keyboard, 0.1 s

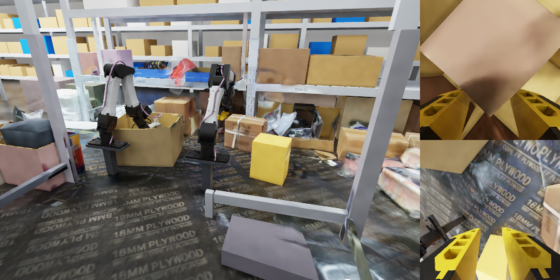R 62 405 1317, -26 93 -24, 56 35 75, 35. L -362 566 1366, 37 87 31, 59 3 -81, 60. Camera 665, 0 38 92, 100 0 0

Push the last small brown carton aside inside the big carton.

R> d12 s3 e2 L> d4 f2 e1 x1
